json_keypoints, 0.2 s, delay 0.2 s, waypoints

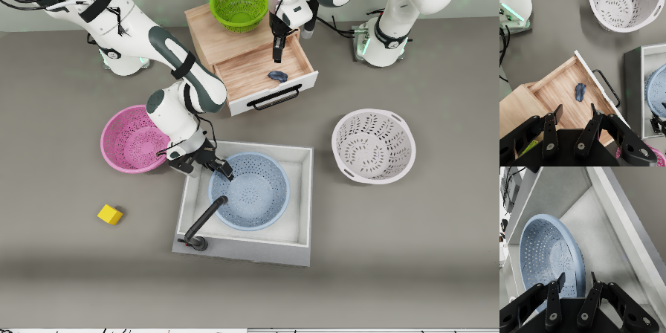R 530 -93 73, 32 43 -84, -44 -72 -54, 59. L 176 97 253, 2 0 -100, 97 -23 2, 64. Camera 843 23 1026, -34 -3 -94, 1 100 -4
{"right": {"points": [491.6, -144.4, 174.6, 547.1, -64.0, 94.5, 512.6, -121.1, 52.2]}, "left": {"points": [174.5, 97.2, 372.6, 217.2, 87.2, 253.3, 135.4, 106.3, 251.9]}}

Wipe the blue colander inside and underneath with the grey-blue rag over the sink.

{"right": {"points": [470.9, -170.1, 223.5, 525.9, -89.8, 143.0, 491.1, -147.0, 101.0]}, "left": {"points": [175.7, 94.9, 373.1, 218.2, 84.6, 253.6, 136.1, 104.6, 252.6]}}
